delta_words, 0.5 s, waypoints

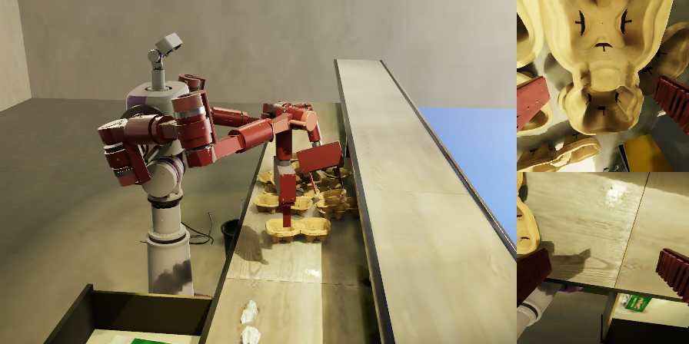R 77 672 1470, 3 100 0, 8 -1 -100, 92. L 259 757 1907, 26 92 -28, 95 -29 -9, 92. Camera 851, 0 34 94, 100 0 0

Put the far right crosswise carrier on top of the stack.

R left 8 up 5 near 28 cw 1 open 1 L right 1 down 3 near 1 tipaway 0 close 1
